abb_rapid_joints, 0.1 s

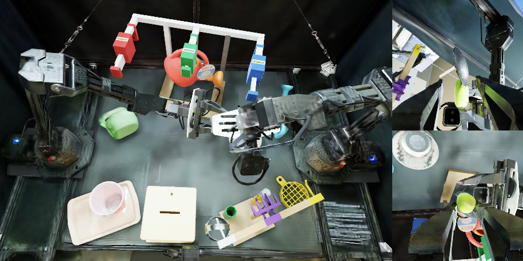R joints 17 -1 -8 -21 97 -79, -24 -102 287, 34 12 -93, -10 99 9, 20. L joints 15 21 24 -143 62 21, 20 -91 234, -32 -93 18, 69 -11 71, 37. Camera -317 -1 840, 45 -1 -89, 2 -100 2
T_ROB_R: MoveAbsJ [16.6,-1.0,-8.1,-21.2,96.8,-79.4], vmax, fine, tool0;
T_ROB_R: g_MoveTo 20.1;
T_ROB_L: MoveAbsJ [15.4,20.6,24.4,-142.5,62.1,20.7], vmax, fine, tool0;
T_ROB_L: g_MoveTo 37.2;

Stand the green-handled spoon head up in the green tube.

T_ROB_R: g_MoveTo 0.0;
T_ROB_L: MoveAbsJ [15.3,20.3,24.1,-142.5,61.6,20.4], vmax, fine, tool0;
T_ROB_L: g_MoveTo 0.0;
